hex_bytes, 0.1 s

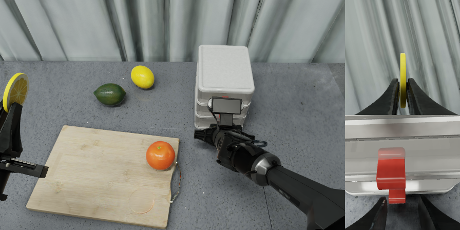R 131 630 446, 6 70 71, 100 0 -8, 27. L -222 305 252, 24 -39 89, 96 23 -16, 5. Camera 653, 0 78 62, 100 0 0

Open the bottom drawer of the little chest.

800800800800800800BF2800800800800800800FE4
